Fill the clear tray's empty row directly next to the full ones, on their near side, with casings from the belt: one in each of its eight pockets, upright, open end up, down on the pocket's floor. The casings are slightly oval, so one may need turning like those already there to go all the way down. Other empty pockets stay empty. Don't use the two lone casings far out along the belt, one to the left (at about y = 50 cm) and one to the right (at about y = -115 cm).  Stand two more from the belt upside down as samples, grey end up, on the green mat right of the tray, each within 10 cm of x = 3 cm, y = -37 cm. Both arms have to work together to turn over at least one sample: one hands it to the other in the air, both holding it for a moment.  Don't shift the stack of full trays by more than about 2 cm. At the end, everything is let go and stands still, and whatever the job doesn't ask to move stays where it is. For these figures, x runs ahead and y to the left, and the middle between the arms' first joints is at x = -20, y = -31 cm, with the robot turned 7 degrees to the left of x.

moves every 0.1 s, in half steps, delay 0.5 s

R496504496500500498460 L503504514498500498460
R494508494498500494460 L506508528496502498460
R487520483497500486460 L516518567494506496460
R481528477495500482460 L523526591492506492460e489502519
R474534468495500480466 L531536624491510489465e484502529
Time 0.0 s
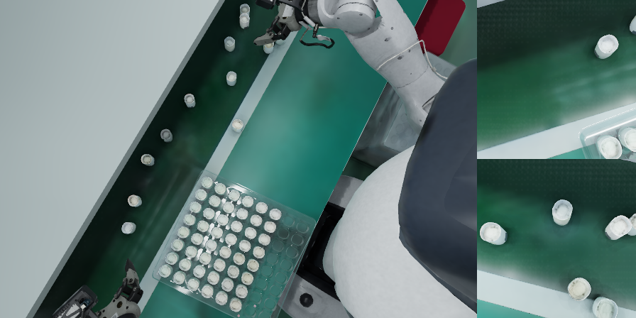C580 R512706374422560519524501597121e614697310 L429700221442562554569502572121e538695177

R470538466495500480480 L534542634489510489479
R468540462493500480493e480494527 L538542646491510489493
R468542462493500480500e480492533 L538540646491510489500
R474544468495498478500 L538542644491510489500
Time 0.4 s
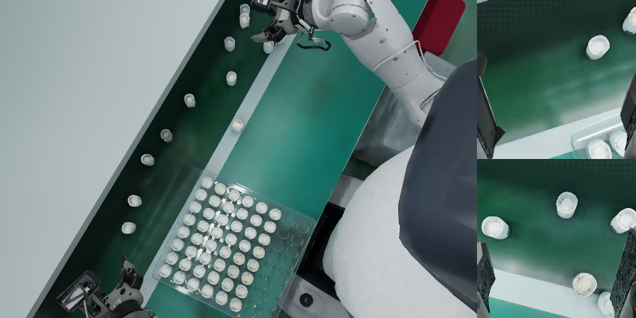C580 R510710371426565518525501597071e612697311 L430703229445565552570503571072e537695180

R474544468495498478500 L536544642489510489500
R472544468495500478500 L536546642488510491500
R470546466495500480500e463490524 L534546642490510491500
R474546468493500480500e464488528 L534550636491510489500
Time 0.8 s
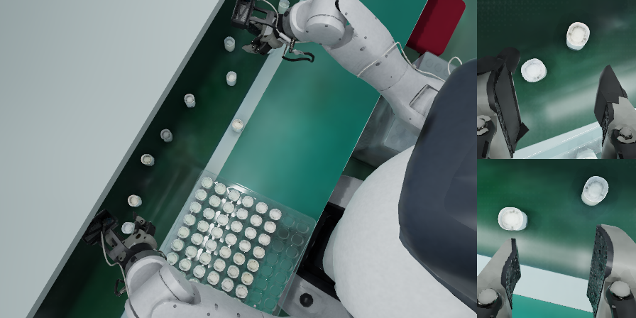C580 R505718365437576515526502597044e607697314 L437712254452573549574503567044e534695189

R481548477495500478500 L533552630489510489500e450460569
R485542485495500480500 L528548608490508491500e449460557
R487536485495500482500 L519544585490508493500
R492524494497500488500e483486525 L511536551492506496500
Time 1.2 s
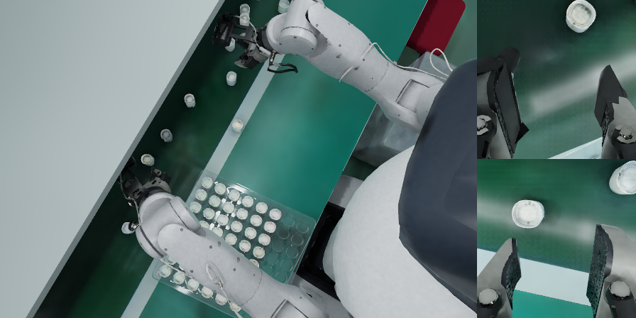C580 R501726359449585513526501597044e601696317 L442721279460579545577503564044e530693202

R494514496498500494500e494486528 L506524528496504498500
R502506506 L502512508
R502502504 L500504502e486496495
Le488498493
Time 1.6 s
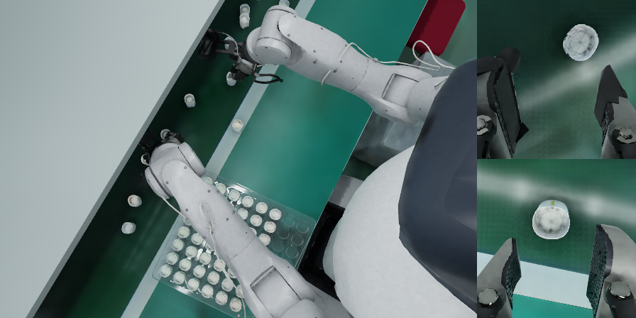C580 R497737354463593509527501596044e593694321 L449733306469585541581501559044e521686217

hold
hold
hold
R496512504 L490496491
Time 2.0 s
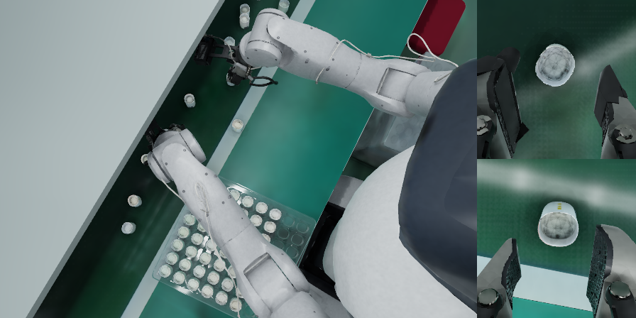C580 R497739353467594508527501596044e591693324 L451738311472587540582501557044e519682221

R494524506 L483492481
R496530502 L459484454
R498528498e503494514 L442480435
R498520496e505492518 L434492426e462502456
R504514504 L440502434498498498500e464500460
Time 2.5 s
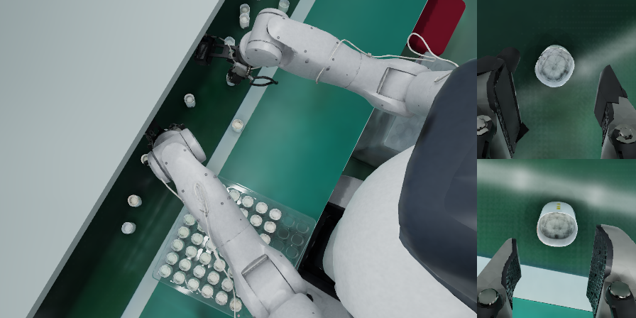C580 R497740353467594508527501596044e591693324 L450737311471587540582501557044e517682220

R502504504 L460514458
L481518481
L498514494
Re501494512 L500506496
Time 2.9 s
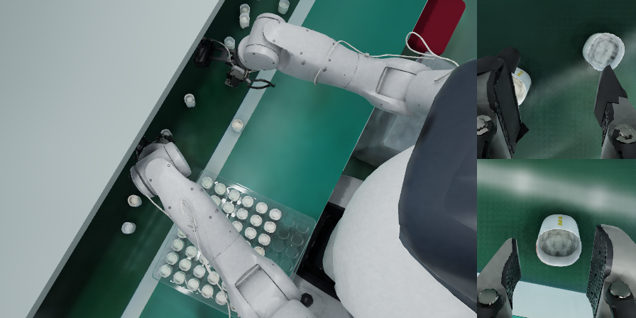C580 R496745353467594507527502596044e591692325 L442735302471587540583501556044e514683216

Re501494512
hold
hold
hold
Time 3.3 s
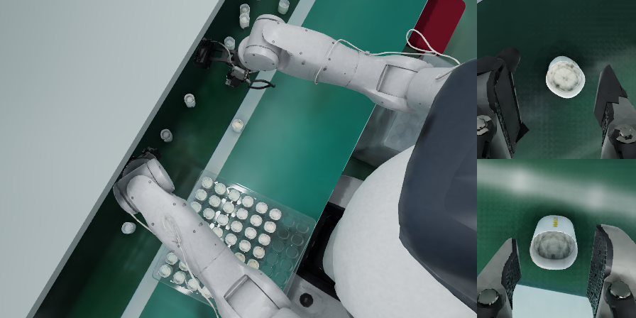C580 R496746353467594508527501596044e592692326 L435737295472587539582501557044e510682211

hold
hold
hold
hold
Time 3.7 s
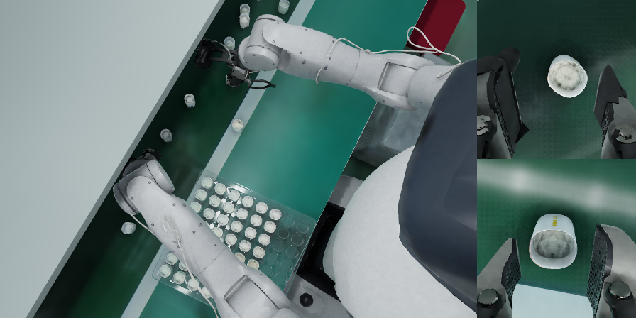C580 R496746353467594508527501596044e592691328 L435737294472588539582501557044e510682211

hold
R500500500500500500460 L502504500500510500500
R500500500500500500460 L504506502502520500500
R500490500500500500469 L504510500502534502500
R500480500500500500473 L504512500500546502500
R500452498500498500473e502482532 L500512498498536502500
R502432498500498500473e504474542 L496504498500522502500
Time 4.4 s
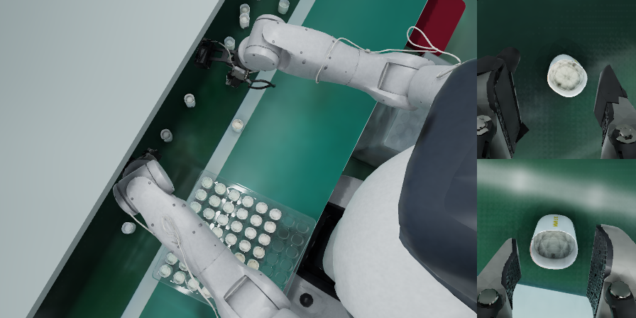C580 R496746353467594508527501596038e592691328 L436737294473588540583501556044e509682211

R519426479504482500490 L500514502500510500500
R537434452502468500490 L498526500
R552454429500450498490 L498522498
R560468425500442498490e563464550 L500512502
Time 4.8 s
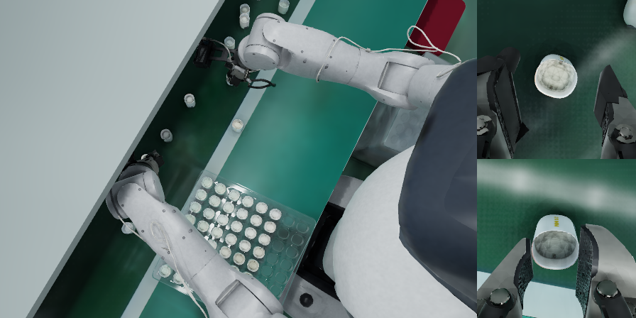C580 R496743353467594507527502596028e593690329 L438740295483587546595501532044e506681209

R564480424502438498490e565454554 L498504504
R566486426504438498490
R567490422502438498490
R565494418502438500490e540458534
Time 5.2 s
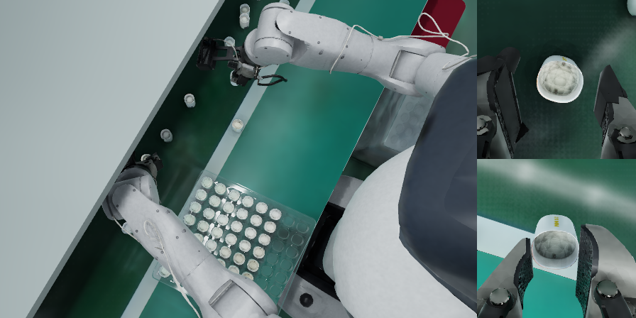C580 R500729345466594502510502599028e598687336 L438744295487587547597501526044e503679209

R565498418502438500490e532452538
R569498422502438498490
R562500423502438498490
R559502421500438500490
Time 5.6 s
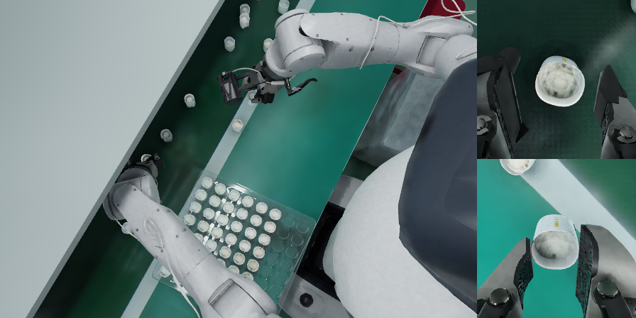C580 R511724329469594487466502594028e608680344 L438745295487587547597501526044e503679209

R550508431500444500490e493472522
R541510444500452500490e485472525
R528510474502466498490
R513510485502480500490
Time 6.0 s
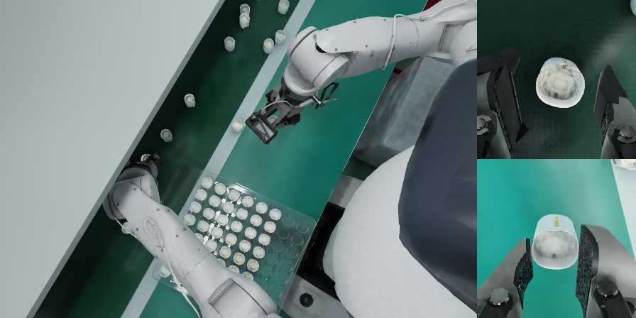C580 R524723311477594475429502570028e614673349 L438745295487587547597501526044e503679209

R502508494502490500490
R500504496e494490508
Re495488510
R500500504
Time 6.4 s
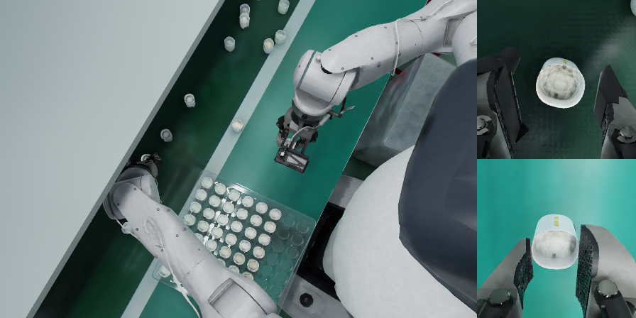C580 R533725298488594468408502539028e613669352 L438745295487587547597501526044e503679209

hold
hold
hold
hold
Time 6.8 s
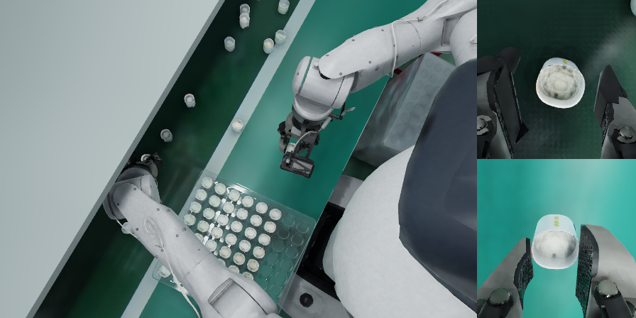C580 R534726296491594467406502533028e612669352 L438745295487587547597501526044e503679209

L500500500500500500460
L500500500500500500460
L500500500500500500468
L500500498500500500472
L500500498500500500472
L500500500500500500472
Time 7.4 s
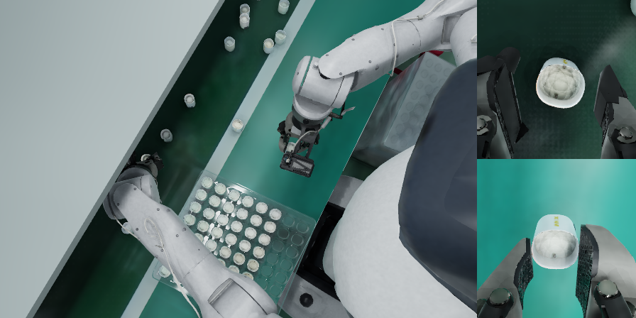C580 R534726297490594468406502533028e611668353 L438745295487587547597501526038e503679209

L500488500
L500474498
L502442496
Re493474518 L505418490502502500490
Re491470520 L526414461502512500490
R500500506 L546424430502518502490
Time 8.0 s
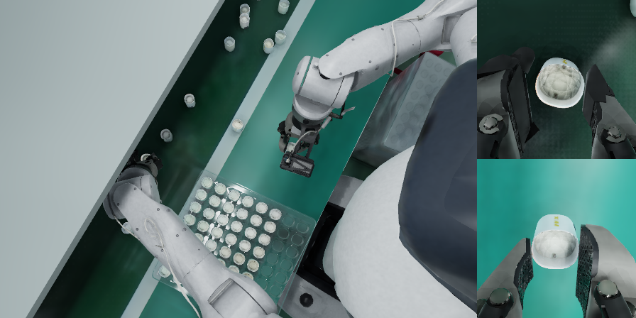C580 R534726297491594468406502533028e611668353 L438745295486587547597501526029e503679209

R497498486 L557448405502522502490
R496500470 L566462400502526500490
R488496431 L566476396500528500490e507510378
R481496403e429526486 L564482397500528502490e497494368
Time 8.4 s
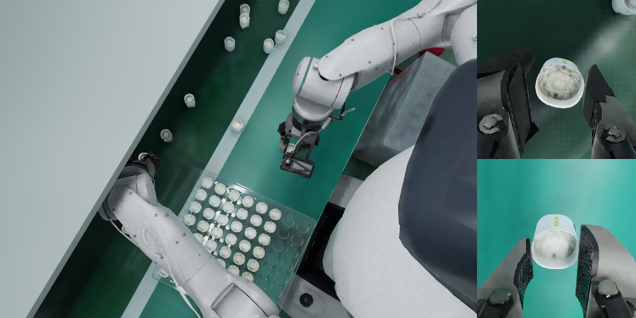C580 R534726296491594467406502533028e610667354 L440732293488587547597501523029e505681206

R477492369e401536472 L553498409496526504490
R474494360 L548506427498524502490
R473494348 L533510454500516500490e494478430
R473496346 L516514471498508500490e483472443
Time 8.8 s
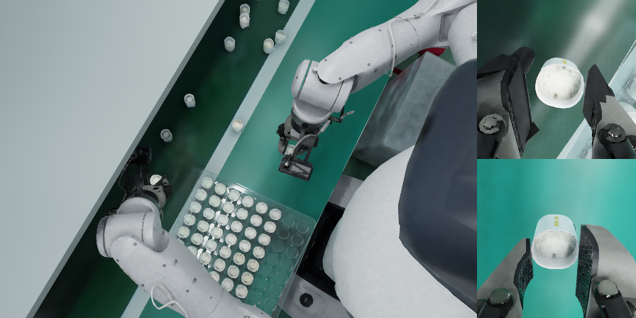C580 R534726295490594469406502533028e609667354 L451722279495587549600501508029e510687193

R475500348e382518423 L509510486498506500490
R476504350e382502421 L504502496
R472512360502496504490 Le479478479
R474518362 Le472470472
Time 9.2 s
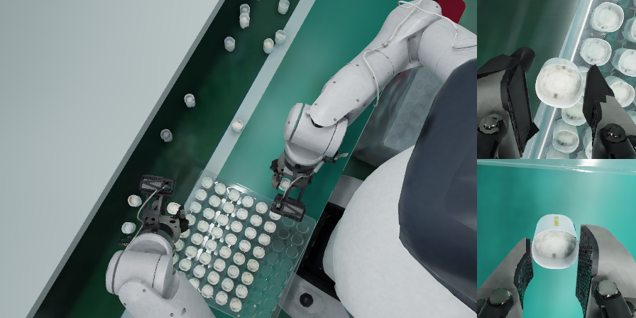C580 R529725271491595469406502535028e590677345 L463720261504587550599502489029e511686171

R482528387e428486424 L498500496
R489534409e437476446
R488536457506496504490 Le477472481
R493534484504498504490 Le470464472
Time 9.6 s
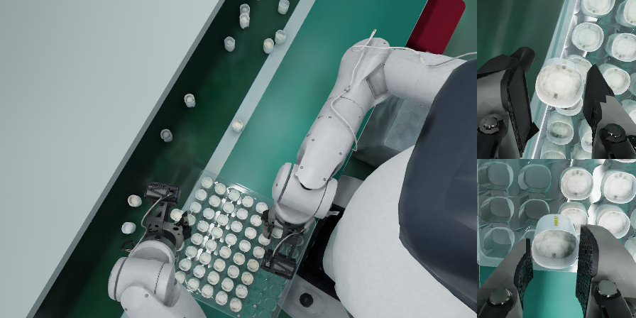C580 R524726242491594467406503535028e571683328 L465722259506587549599501486029e508682164

R494526502504498504490e479480509 L496502494
R498516506e479478513
R493510510506498506490
R495510510
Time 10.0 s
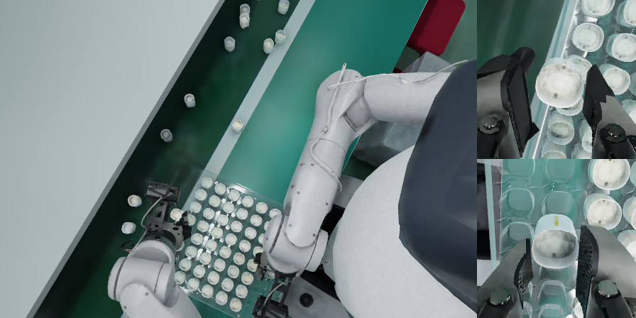C580 R520730220491594466406504534028e559683313 L465722259506587549599501485029e506679162

R497510510
R495510510
R498506508
R498504506
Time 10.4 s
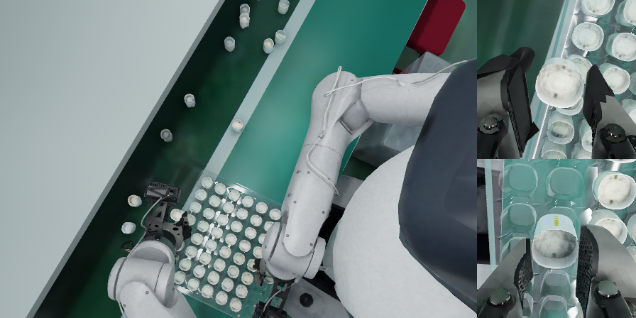C580 R520732218491594467406503534028e556681311 L465722258506587549599501485029e503676159

R498504504
hold
hold
hold
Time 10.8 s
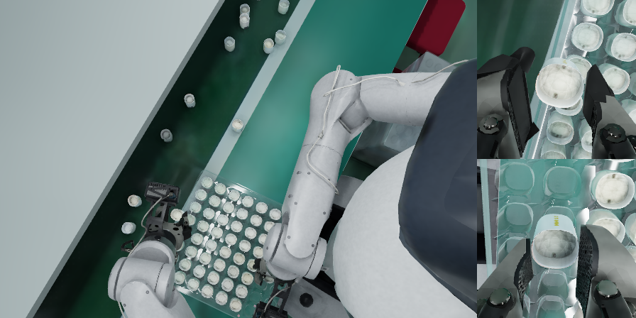C580 R520733219490594468406501534028e556681312 L465722258506587549599501485029e502675159

hold
R500506502
R500510502
R502514504500500502490
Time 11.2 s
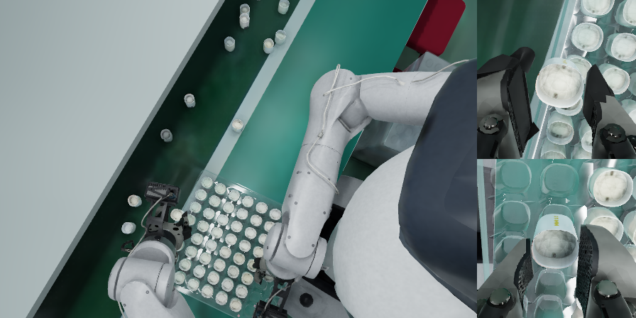C580 R520734219489594468406501533028e555680312 L465722258506587549599501485029e502675159

R502514502e485480515
R504514502e479474515
R496512506
R498512502
R502514498
R502514498e490490503
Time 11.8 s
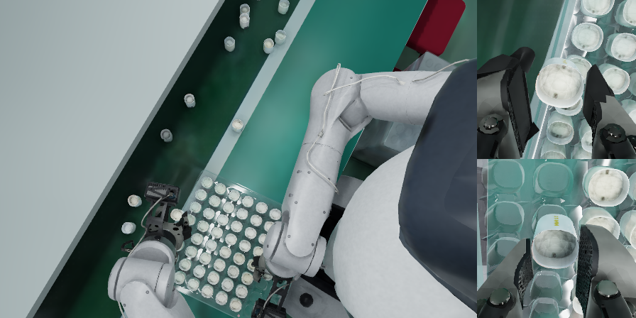C580 R519736220488594468406500534028e555680313 L465722258506587549599501485029e502675159

R504514498e488486503
R500500500
R500500500
hold
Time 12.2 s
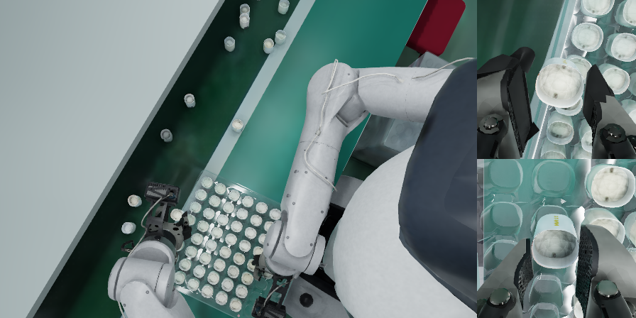C580 R519738220488594468406499534028e553677315 L465722258506587549599501485029e502675159

hold
R502494500
R502486500
R502488500
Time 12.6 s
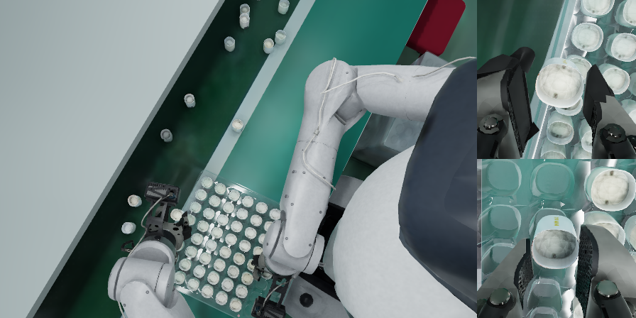C580 R519739220488594468406500534028e552675315 L465722258506587549599501485029e502675159

R500492496
R500498496
hold
R502498498
R502496498
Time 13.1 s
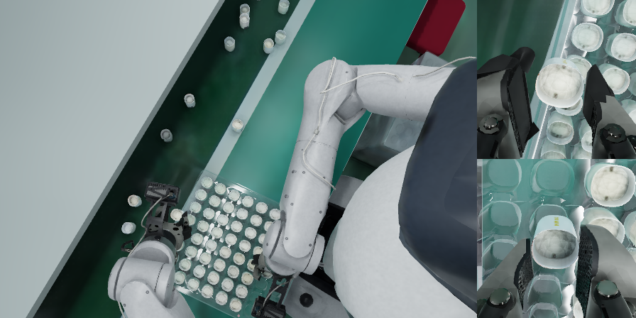C580 R519738221488594469406500534028e551675315 L465722258506587549599501485029e502675159

hold
hold
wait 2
R504502496496500504490
R506504494494500506490
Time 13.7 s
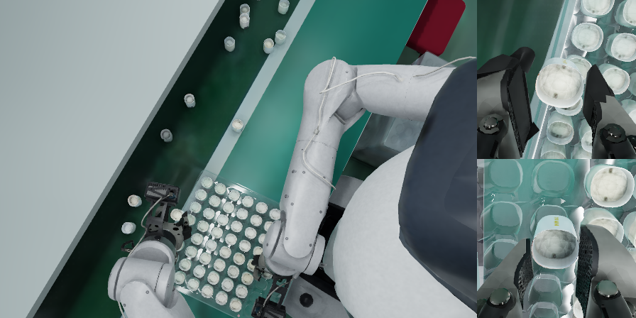C580 R519737220488594468406500534028e551675315 L465722258506587549599501485029e502675159

R508514498
R506518502
R502518502e496494502
R502520502e494494500
R500518504
R500516502
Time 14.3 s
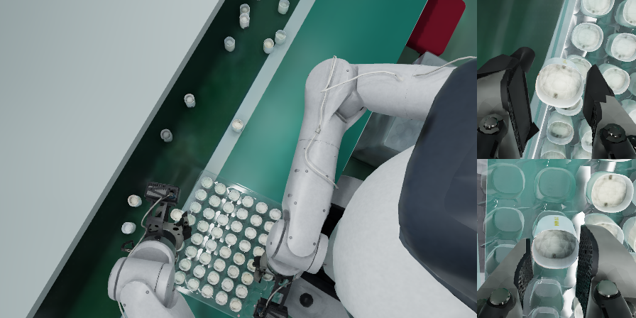C580 R519737219486593466406498533028e552675316 L465722258506587549599501485029e502675159

R500516500
R500518500
R502518500
R502514500
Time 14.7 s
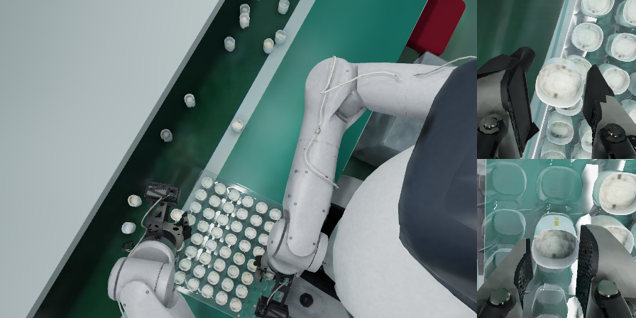C580 R520740219486593465406498534028e552675316 L465722258506587549599501485029e502675159

R502508500
hold
hold
hold
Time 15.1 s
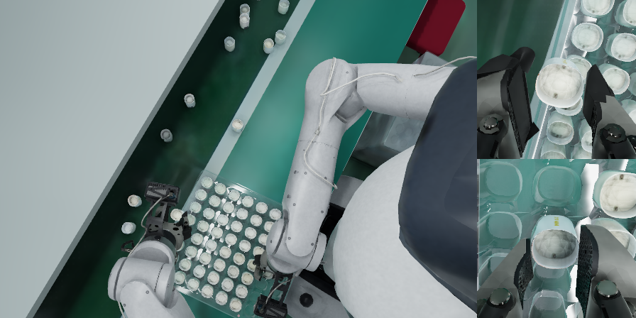C580 R520743220486593466406498534028e552675316 L465722258506587549599501485029e502675159

hold
hold
hold
R500500500500500500514
R500500500500500500506
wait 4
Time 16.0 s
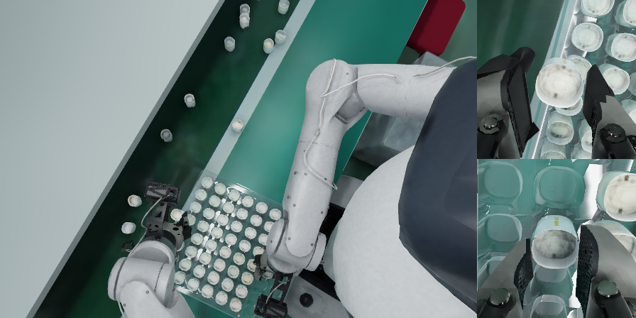C580 R520744219486593466406498534028e552676316 L465722258506587549599501485029e502675159

hold
R500486500
R500472500
R490456531500504500500
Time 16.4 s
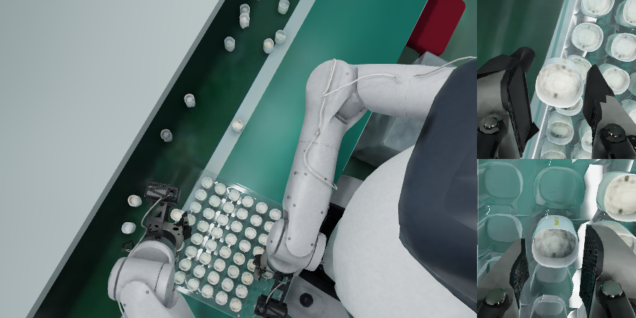C580 R520744219486593466406498534034e552676316 L465722258506587549599501485029e502675159

R482448565500506500500 Le485480489
R472458609502510500500 Le483478487
R471470631502514500500 L498500496
R468482644502516498500
R468486644502516498500
R466490646502518500500
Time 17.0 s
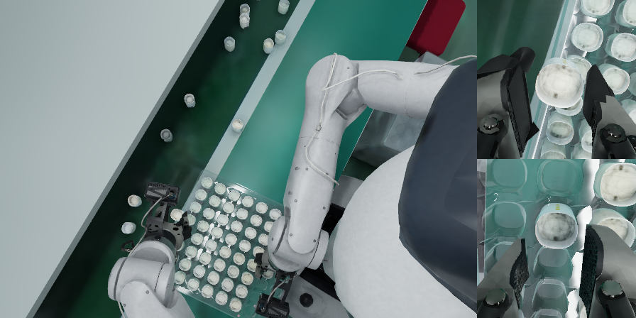C580 R520739223487593466406499534033e553674320 L465722258506587549599501485029e502675158

R470494645502518500500 Le488484493
R470498645502516500500 Le488484493
R470498645502516500500
R470502647502518498500e568478542 L513500491
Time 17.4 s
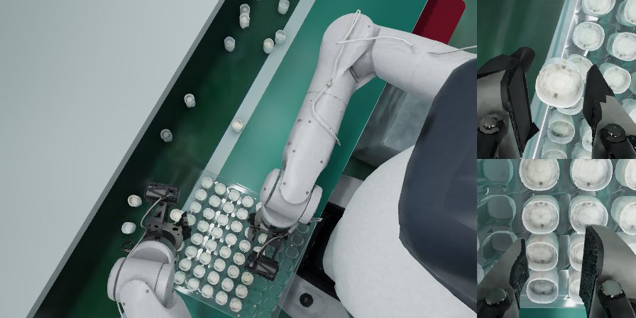C580 R515733247485593467409500541033e560668337 L464722258506587549599501485029e500673157

R470504647502518498500e562484532 L523500481
R472510641500518498500 L551502457
R474514637500518498500 L574500438
R477518617502516500500 L599504415
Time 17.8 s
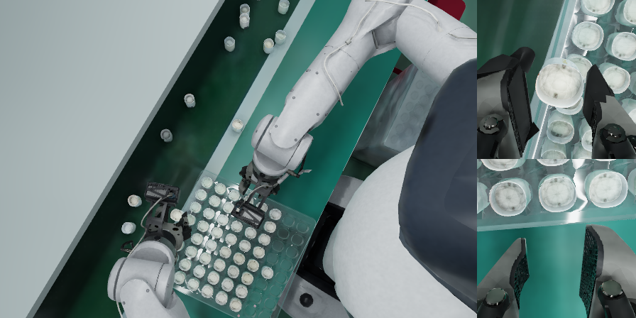C580 R510733274483594469413500550033e573661351 L464722258506587549599501485029e500671156

R479518595502514500500 L609506406
R489518557500510500500 L618512401496500498490
R492518536500508500500 L620514399
R495510514 L620520401494502498490e493320448
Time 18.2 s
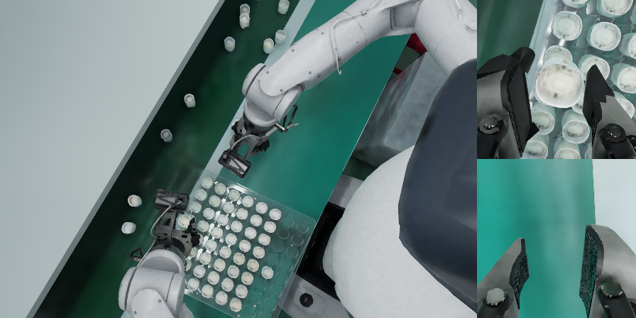C580 R505734298481594471418501557033e583657357 L469721255506587550599502486029e502670151

R498504504 L618528401494504498490e427284514
L603536418494506498490
L590546425492508496490
L555538455
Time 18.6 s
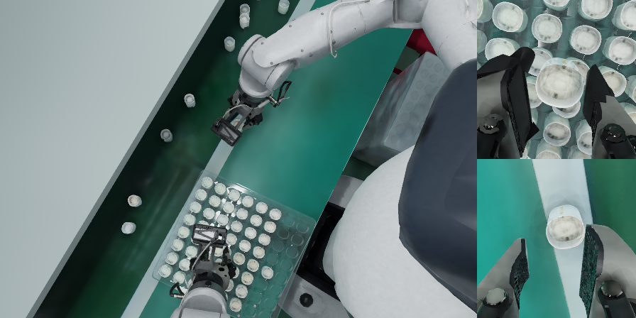C580 R501738317479594474424501565033e587656358 L492721236505586551599502487029e511650130

L525532475
L504518492
L500506496
hold
